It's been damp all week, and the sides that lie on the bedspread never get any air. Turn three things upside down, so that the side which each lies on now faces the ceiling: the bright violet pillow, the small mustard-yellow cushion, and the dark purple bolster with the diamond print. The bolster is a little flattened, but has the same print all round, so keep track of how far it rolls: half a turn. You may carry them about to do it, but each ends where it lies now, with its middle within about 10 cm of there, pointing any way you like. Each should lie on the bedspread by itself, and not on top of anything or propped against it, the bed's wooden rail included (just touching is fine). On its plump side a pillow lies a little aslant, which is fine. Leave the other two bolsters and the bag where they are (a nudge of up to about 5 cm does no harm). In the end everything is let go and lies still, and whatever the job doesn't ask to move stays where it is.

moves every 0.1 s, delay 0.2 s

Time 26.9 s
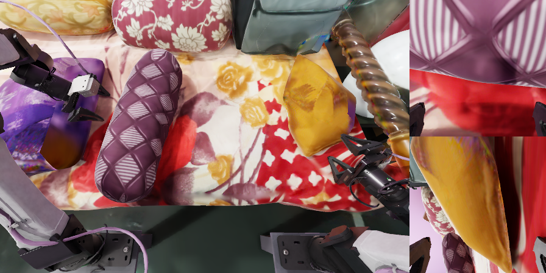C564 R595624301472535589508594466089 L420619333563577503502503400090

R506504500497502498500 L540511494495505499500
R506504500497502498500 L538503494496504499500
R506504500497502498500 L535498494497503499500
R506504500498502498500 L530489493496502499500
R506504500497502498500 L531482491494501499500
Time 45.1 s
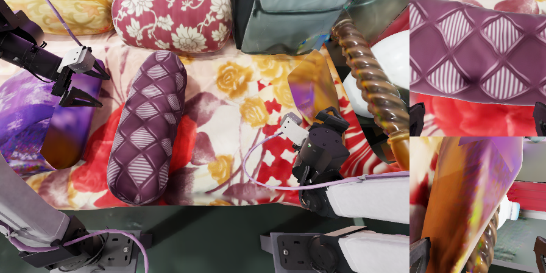C564 R581610315553521582509402519089 L432595329567574502504499400090

R489500474491503507500
R490500469488504508500
R489501472486503509500
R489504475484501510500
R489511482482497511500
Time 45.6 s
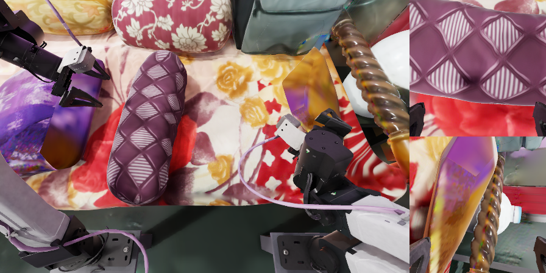C564 R574604310547526584518404520089 L432595329567574502504499400090

R487512488482492513500
R482508494485487515500
R477503496487485517500
R474498496489483519500
R471494494490482520500
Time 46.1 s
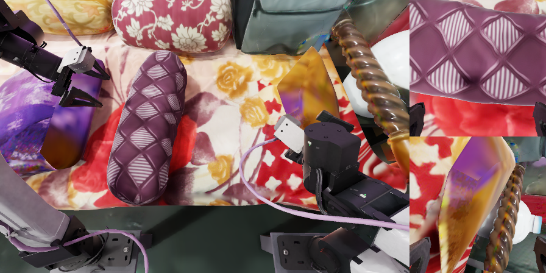C564 R568603306534544583530411535089 L432595329567574502504499400090

R470490491491481521500
R468488488492480521500
R464487490490480520500
R460487492489480519500
R455490500486480517500
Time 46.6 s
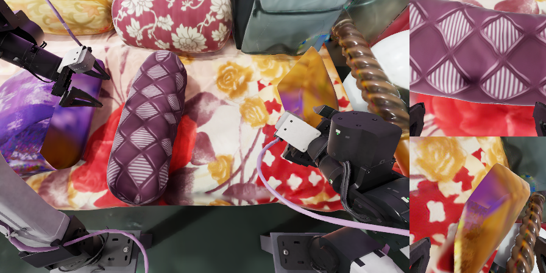C564 R560598306506555583539422549089 L432595329567574502504499400090

R453493506485481515500
R463497505487486511500
R463498505487487511500 L498507500
R461496506487487512500 L497515500
R464494506488488511500 L497515501
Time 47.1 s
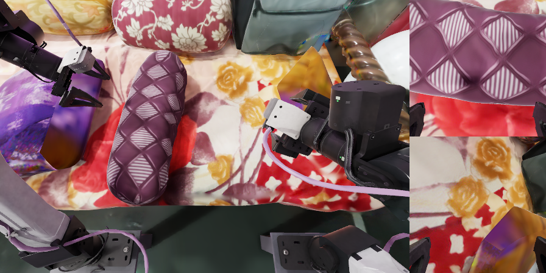C564 R546595309480565573538436567089 L432595329567574501504499400090

R461496507488488511500 L495517504502501500500
R458499505486487511500 L493519506503501500500
R463500504487489510500 L493519505
R461501505486489511500 L493522505
R460502504485488512500 L492524505502500499500
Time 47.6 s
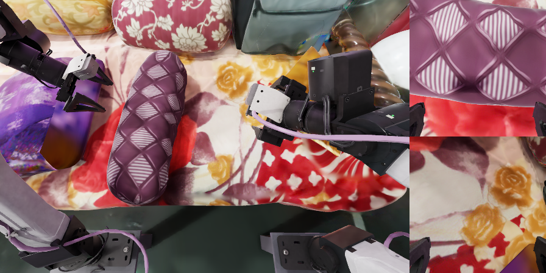C564 R533595315463571560533450580089 L432600328568574500503497400090

R463501503486489510500 L493521505
R461504502485489511500 L493523506
R459506501483488512500 L493523506503501499500
R464505500485490510500 L494520505503501499500
R462509499483489511500 L493522505503501498500
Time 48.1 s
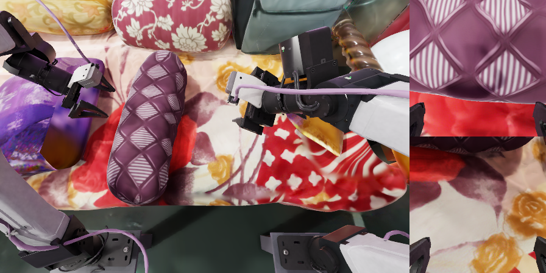C564 R520597321449573545527464589089 L430606328568573499503496400090

R460509497482489511500 L493523505503501498500
R465508497484490510500 L494521505
R464512496483490511500 L495522505
R463514495481490511500 L495523506502500498500
R467510495483491510500 L495519505
